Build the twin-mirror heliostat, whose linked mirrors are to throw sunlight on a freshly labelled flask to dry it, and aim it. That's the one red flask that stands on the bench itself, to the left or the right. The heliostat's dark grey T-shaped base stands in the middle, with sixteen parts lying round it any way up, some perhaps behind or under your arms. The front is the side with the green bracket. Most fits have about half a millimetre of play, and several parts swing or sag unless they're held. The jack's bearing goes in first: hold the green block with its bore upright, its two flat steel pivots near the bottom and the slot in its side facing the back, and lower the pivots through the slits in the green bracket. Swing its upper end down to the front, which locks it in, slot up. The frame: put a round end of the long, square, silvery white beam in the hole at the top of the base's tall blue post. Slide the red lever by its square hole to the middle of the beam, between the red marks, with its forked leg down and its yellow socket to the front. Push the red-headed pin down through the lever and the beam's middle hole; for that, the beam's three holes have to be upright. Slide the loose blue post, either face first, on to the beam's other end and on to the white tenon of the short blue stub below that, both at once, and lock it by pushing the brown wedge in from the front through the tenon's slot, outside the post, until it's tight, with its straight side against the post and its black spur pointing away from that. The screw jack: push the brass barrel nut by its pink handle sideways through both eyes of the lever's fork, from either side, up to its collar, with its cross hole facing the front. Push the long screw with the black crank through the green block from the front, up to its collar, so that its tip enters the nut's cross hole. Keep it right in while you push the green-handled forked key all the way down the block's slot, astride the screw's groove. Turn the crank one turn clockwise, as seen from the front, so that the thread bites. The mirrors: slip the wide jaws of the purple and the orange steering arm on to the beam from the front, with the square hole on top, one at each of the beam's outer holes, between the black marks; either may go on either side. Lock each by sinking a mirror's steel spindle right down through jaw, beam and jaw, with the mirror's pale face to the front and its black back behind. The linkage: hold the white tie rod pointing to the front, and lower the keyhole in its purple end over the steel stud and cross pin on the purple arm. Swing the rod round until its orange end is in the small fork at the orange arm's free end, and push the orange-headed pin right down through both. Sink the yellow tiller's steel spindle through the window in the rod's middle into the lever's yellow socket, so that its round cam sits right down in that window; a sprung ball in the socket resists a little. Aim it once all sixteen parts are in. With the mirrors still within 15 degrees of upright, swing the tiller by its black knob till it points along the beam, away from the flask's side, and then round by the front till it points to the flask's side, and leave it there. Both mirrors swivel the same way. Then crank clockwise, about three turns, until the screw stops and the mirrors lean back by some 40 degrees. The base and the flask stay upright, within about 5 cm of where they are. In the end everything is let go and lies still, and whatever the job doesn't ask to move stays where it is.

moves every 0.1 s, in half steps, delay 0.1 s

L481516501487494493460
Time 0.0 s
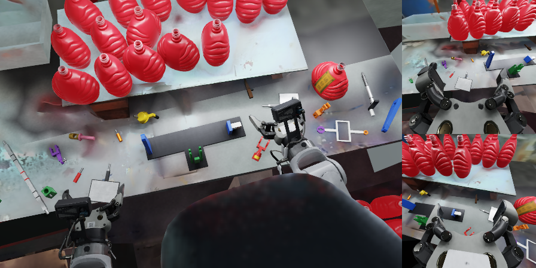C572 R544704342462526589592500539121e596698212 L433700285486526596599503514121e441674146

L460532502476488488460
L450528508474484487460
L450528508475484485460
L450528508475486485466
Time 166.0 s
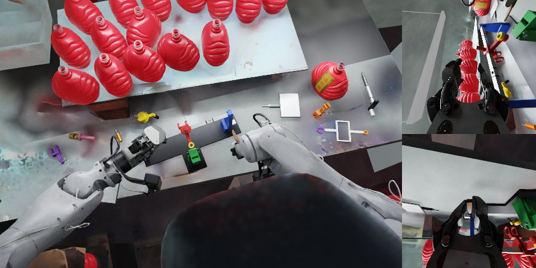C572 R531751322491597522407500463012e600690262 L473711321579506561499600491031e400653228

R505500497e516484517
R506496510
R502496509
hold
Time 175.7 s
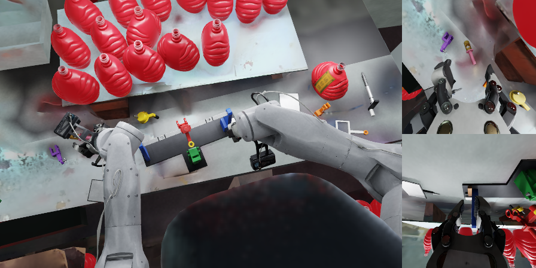C572 R527737333491597523407500464023e604668284 L409739327438573530544501590072e456690230

L485534502494482484500e528474545
L496520501497490489500
L495514503498492491500
L494518500498492491500
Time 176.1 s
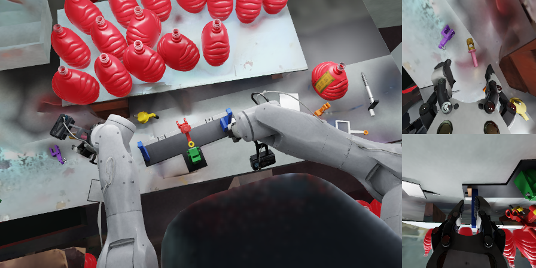C572 R527737333491597523407500464023e604668284 L406744328442579522536500593072e460686237

L493516502498492491500e513480528
L494514500498492493500e516480527
L500516500498492491500
L496514501498492491500
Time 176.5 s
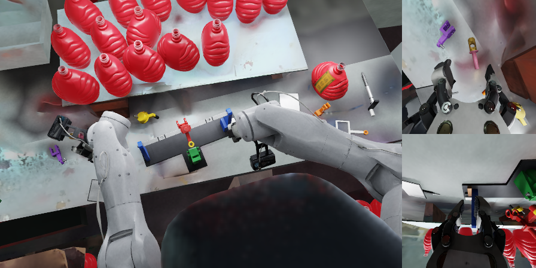C572 R527737333491597523407500464023e604668284 L405747328446582518531500595072e461683241

L494514500498492493500
L494508500499496496500
hold
Le511494507
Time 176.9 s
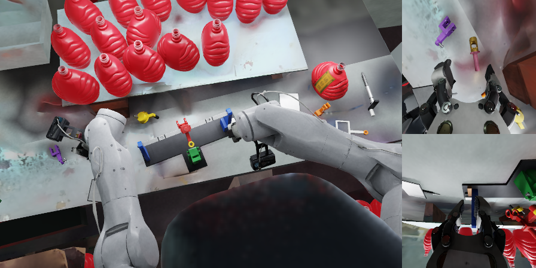C572 R527737333491597523407500464023e604668284 L404749328448584515527500596072e459681244

Le511494507
L504500501
hold
hold
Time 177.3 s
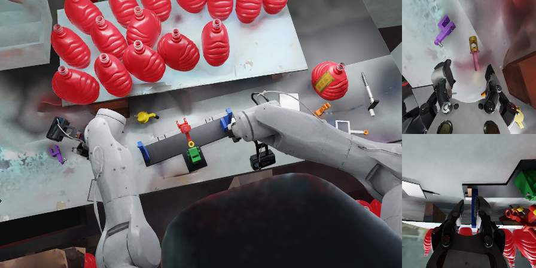C572 R527737333491597523407500464023e604668284 L404750328449585515527499596072e460681244

hold
hold
hold
hold
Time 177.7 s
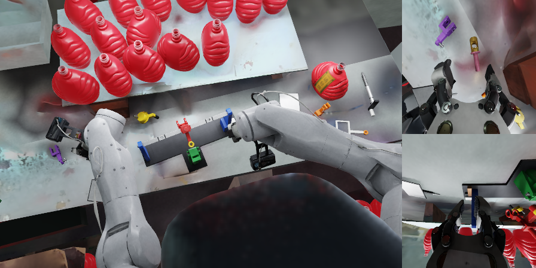C572 R527737333491597523407500464023e604668284 L404750328449584515527499596072e460681244

hold
L493512502
L489522503499498502500
L490524499
L492518500
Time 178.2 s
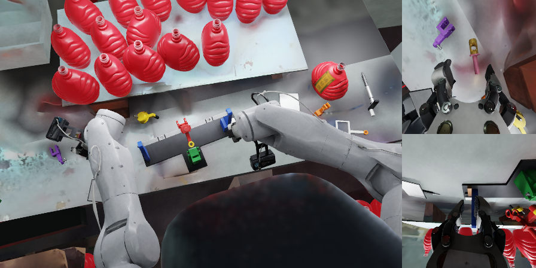C572 R527737333491597523407500464023e604668284 L402752329448584515527499596072e459679246

L490514499
L490514499
L492516500
L492516500
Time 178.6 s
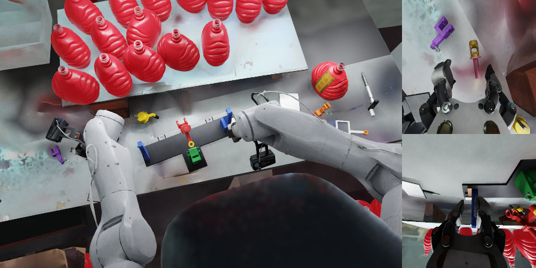C572 R527737333491597523407500464023e604668284 L401755329448584515526500596072e458678247

L492514500e496486514
L494508498500500500460e501490511
L504506499501498498460
L502504499498500499460
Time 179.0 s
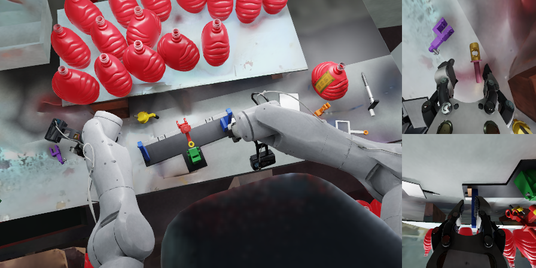C572 R527737333491597523407500464023e604668284 L399756329447584515526500596051e457676249

L501502498498500499460
L499500498500500500471
L499500498500498500487
L501502498500500500488
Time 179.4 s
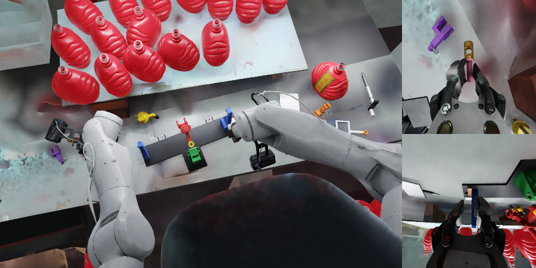C572 R527737333491597523407500464023e604668284 L399757329448584515526500597013e457676249

L502502501500500500488
L500500500
hold
hold
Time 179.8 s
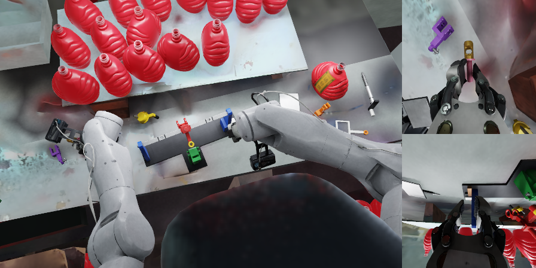C572 R527737333491597523407500464023e604668284 L399757329447584514526500597013e457676249

hold
hold
R486484498507486504506 L504480499
R474466495516474508506 L507458498
R469458494522470512500 L524446496
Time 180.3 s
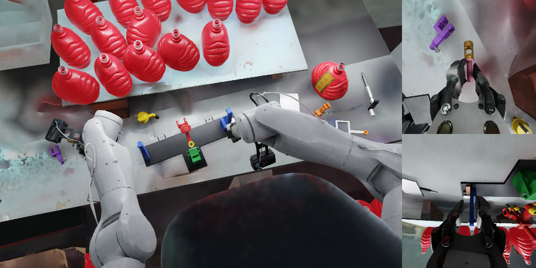C572 R525734332488596526409500458026e605667284 L400755328448585514526500597013e459677248

R469460492522470512500 L542444490
R472464490520470509500 L535470493
R472466490520470509500 L511488499
R472470490520472511500e519506482 L496498499
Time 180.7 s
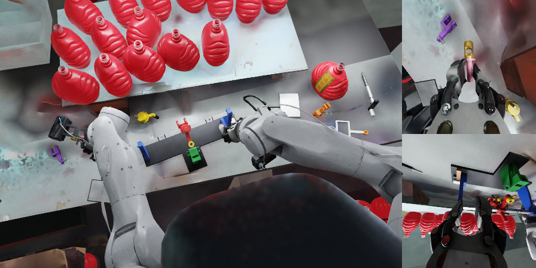C572 R518726331473589537421501439028e610666282 L407747327448584514526500597013e465680244

R472474490520472509500e520508480 L496498501
R470476490520472509500
R470478490520470511500
R472482490520470511500 Le509494506
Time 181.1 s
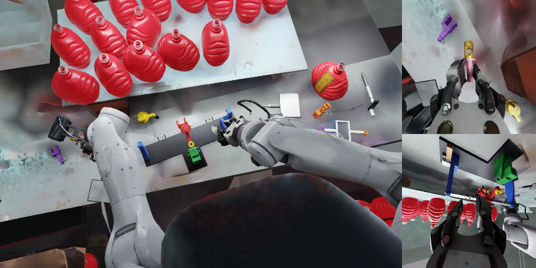C572 R511720330458580542435506424028e613666279 L406746327448584514526500597013e465681244

R474486489518472509500 Le509494506
R472490488518470509500 L504500501
R472490490520470509500
R473496491521472508500
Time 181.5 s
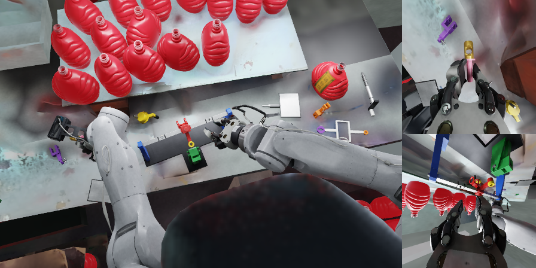C572 R504715329442569543453514413028e616666277 L406746327448584515526500597013e466680244

R474498489519472507500
R487502493509484504500
R490504497509486504500e503510490
R483502495513482506500e500512492
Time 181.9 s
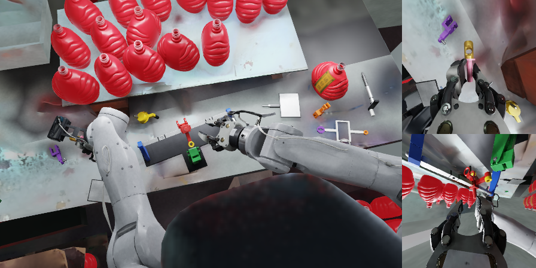C572 R499714327431561540467522408028e617665276 L406746327448584514526500597013e466680244

R483502495511484505500
R489502495505490503500
R491504496505492503500
R487502494509488504500
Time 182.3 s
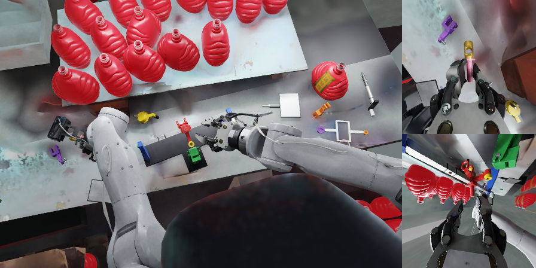C572 R497713327426556537475528407028e617667276 L406746327448584514526500597013e466680244

R486504492509486504500
R487504494507486504500
R491504496506490502500
R496504499
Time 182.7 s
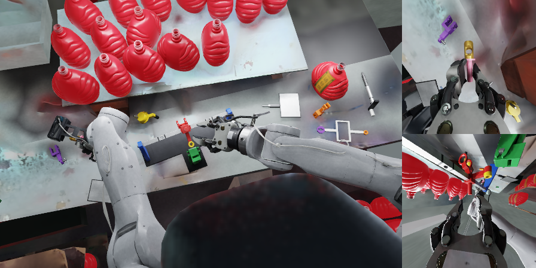C572 R494713326421551533482533407028e617667276 L406746327448584514526500597013e466680244

R496502499
hold
hold
hold
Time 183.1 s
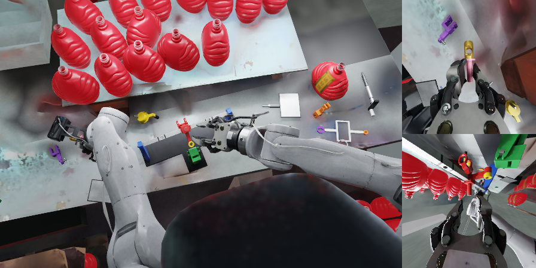C572 R494713325420551533483534407028e617667276 L406746327448584514526500597013e466680244

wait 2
Le474512489
Le453518483
L495502497
L501504498
L503506495
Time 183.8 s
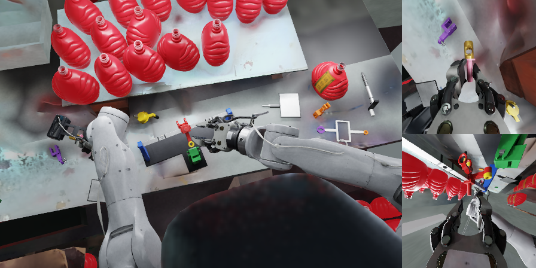C572 R494714325420551533483534407028e617667276 L406746328447583515527500596013e462682243

L503504495
L499504496
hold
hold
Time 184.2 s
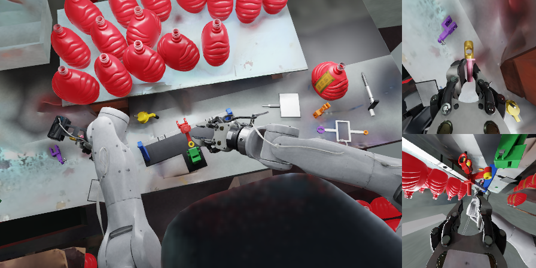C572 R494714325420551533483534407028e617667276 L406746327447584515526500597013e461682242

hold
hold
hold
L514482477499508504490
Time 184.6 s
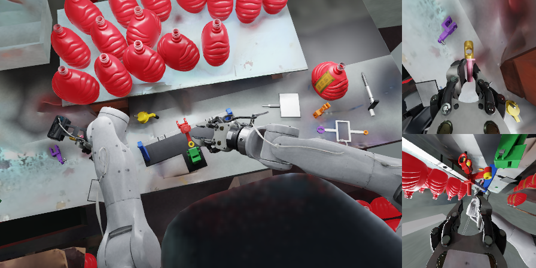C572 R494714325420551533483534407028e617667276 L406746327447584515526500597013e461683241

L527460453500516508490
L538444435501522513490
L546436427500526515490e560544398
L549432424502528517490e562534397
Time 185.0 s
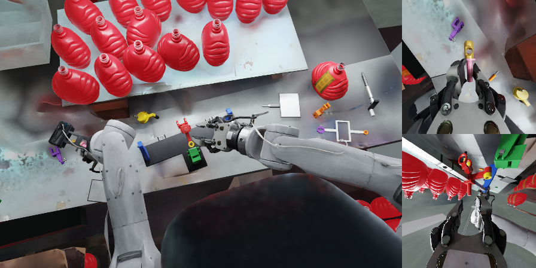C572 R494714325420551533483534407028e617667276 L411737318444580521538503592013e465690229

Re500500500 L533462453502514507490e524520434
Re500500500 L511490482e486510474
L517468467500510508490
Re500500500 L516468469500512508490e499512456
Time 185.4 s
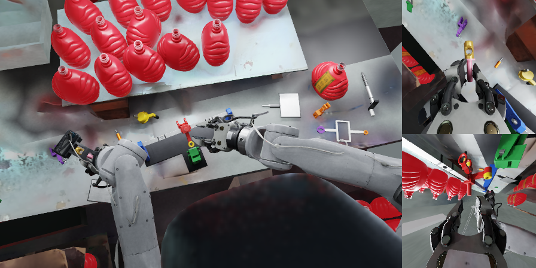C572 R494714325420551533483534407028e617667276 L417730309442577527547505588013e470695215

L532464459502518509490
L537448446500526515490
L546450444501532519490
L543462454501534519490
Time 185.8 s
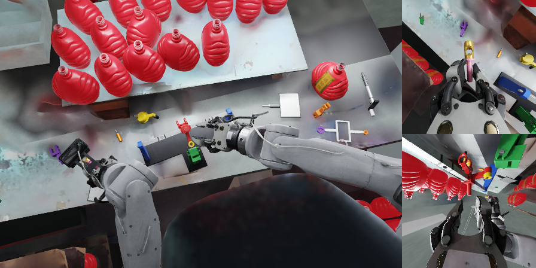C572 R494714325420551533483534407028e617667276 L424721300440572536560509580013e471697202

L541472463499534518490e504496416
L539474471499532518490e501492424
L538480475499532518490
L537484479501534521490
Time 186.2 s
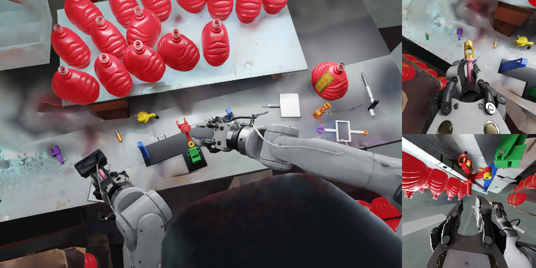C572 R494714325420551533483534407028e617667276 L432715293442564550575519563013e470696185

L538488483501534519490
L537490485499534518490e472486443
L534490488499532518490e468484450
L534492490499532518490
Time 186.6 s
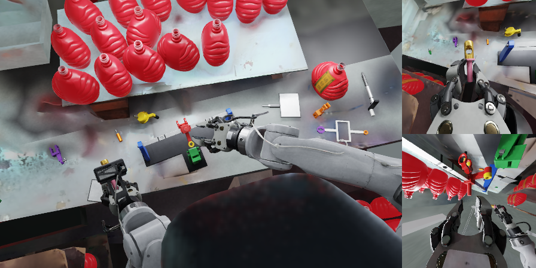C572 R494714325420551533483534407028e617667276 L439712290447555564585530544013e463694173

L533492494499534518490
L533494494499534518490
L533496494501534519490
L535498495501534519490
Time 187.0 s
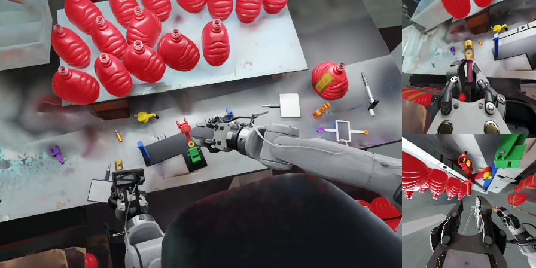C572 R494714325420551533483534407028e617667276 L446711289457549576588542523013e454690165

L532498496499532520490
L532498498499532518490
L531498502501534519490
L531500502499534518490
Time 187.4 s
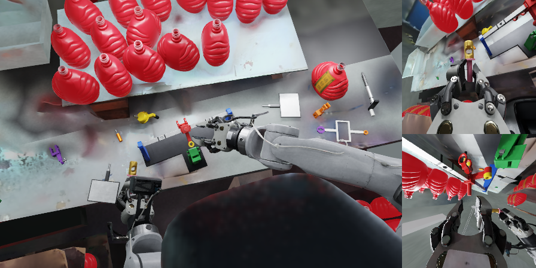C572 R494714325420551533483534407028e617667276 L453711289470544585584554502013e444687161

L530504504499534518490
L531504508501534519490
L528508512501532521490
L527512513501532521490
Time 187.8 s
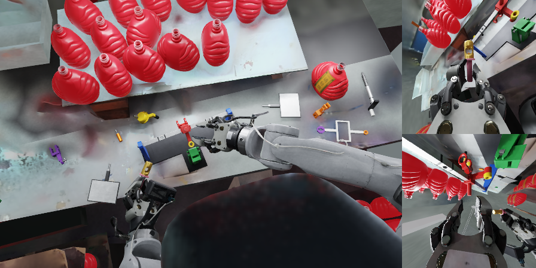C572 R494714325420551533483534407028e617667276 L459712290486541590574565482013e434683161

L526514519501534519490
L523518523501534519490
L519526532501532521490
L519532538499532520490
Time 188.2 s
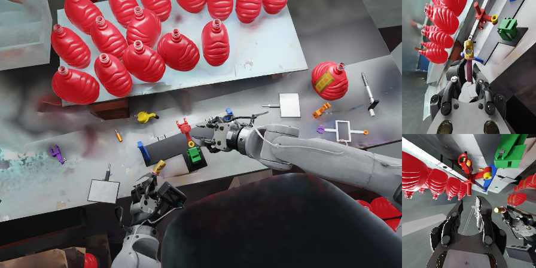C572 R494714325420551533483534407028e617667276 L465716293503540592558574466013e426682166

L512538547501530519490
L509542554502526515490
L504540547501520513490
L502536548501518511490
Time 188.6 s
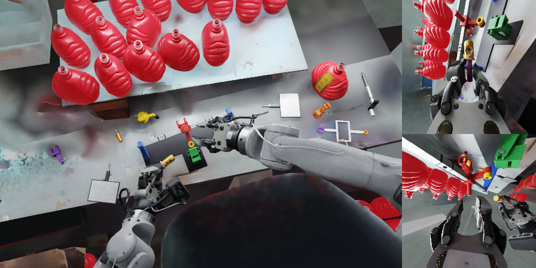C572 R494714325420551533483534407028e617667276 L468725302516541589541580456013e422684176

L505542553501518511490
L500542554501518513490
L502528538500512508490
L500522531500510506490
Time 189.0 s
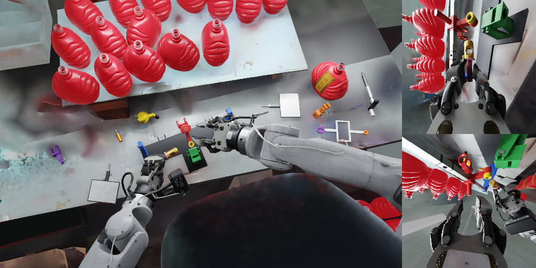C572 R494714325420551533483534407028e617667276 L469733311524543587529582451013e421686186

L504522530500510506490
L501522529500508506490
L504516524501508504490
L503514519501506502490
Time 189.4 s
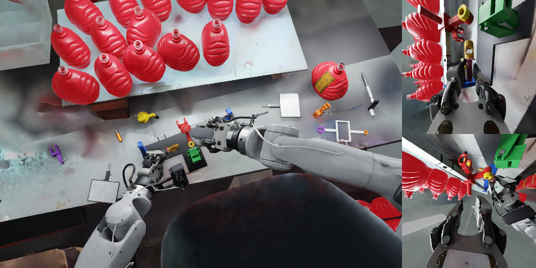C572 R494714325420551533483534407028e617667276 L469738316528544585522584450013e421687192

L502510515499506502490
L503508513
L500506515501504502490
L503508513501504502490
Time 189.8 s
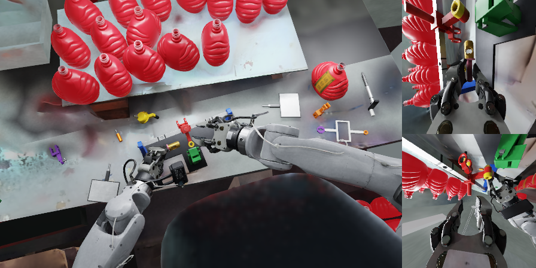C572 R494714325420551533483534407028e617667276 L469740319531545584519584449013e421688196

L503506513501504502490
L504502509
L500498506
L501498502
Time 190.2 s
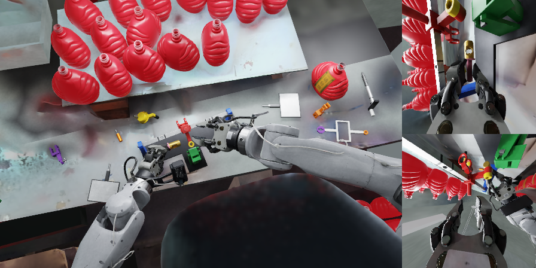C572 R494714325420551533483534407028e616667276 L469742321532545583517584448013e422688198

L501498502
L501498502
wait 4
R488506505
R479512509502500501500
R480512507
R484510504501500502500
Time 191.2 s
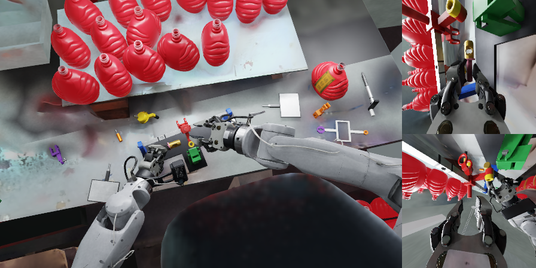C572 R491715326420550533483534408028e614668277 L469742321532545584517584449013e422688198

R486508507
R486510505
R491506502
R493506502
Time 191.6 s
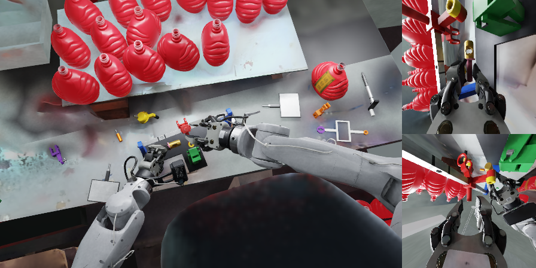C572 R489717327420549533483535408028e612670277 L469742321532545584517584449013e422688198

R490508506
R488508505
R491504504
R495500503502500501471
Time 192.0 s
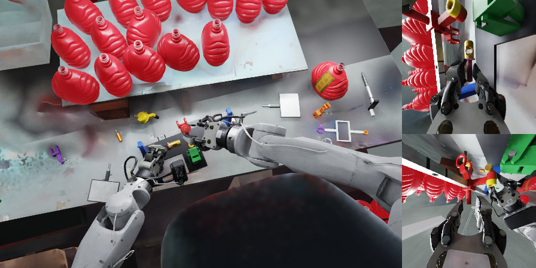C572 R487718328420549533483535408028e610671278 L469742321532545584517584449013e422688198

R499500502502500501471
R500500500500500500483
R502500501500500500490
R502500501500500500490
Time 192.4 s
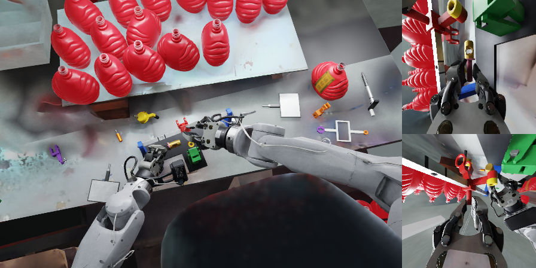C572 R486718328419549534483535408010e609671279 L469742321532545584517584449013e422688198

R502500501500500500490
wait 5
R497498503485500494490
R496498509472500488490
R494496513469500486490
R494496513467500485490
R494498515467500485490
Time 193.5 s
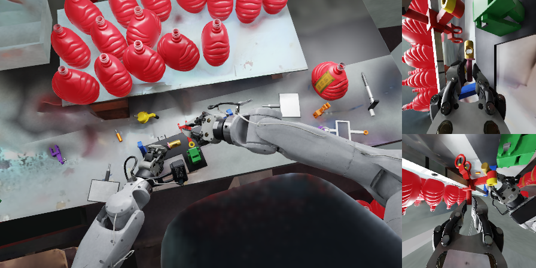C572 R486718329424561522485517403010e606669282 L469742321532545584517584449013e422688198

R492498514469500486490
R492498514469500486490
R492500514468500487490e447500521
R492500514468502487490e442504518
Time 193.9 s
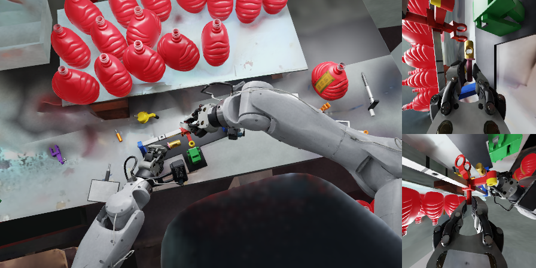C572 R485718331431572506486495401010e597667287 L469742321532545584517584449013e422688198

R492502514466502487490
R492502514467500485490
R492504514467500485490
R490504514467500485490e409502507
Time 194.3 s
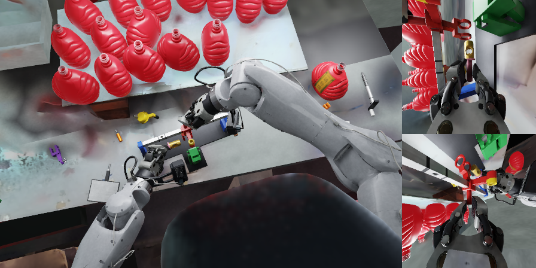C572 R485718333438578487485472405010e585665291 L469742321532545584517584449013e422688198

R492506514467502485490e400500503
R488504507479504494490
R491500502494502500490
hold
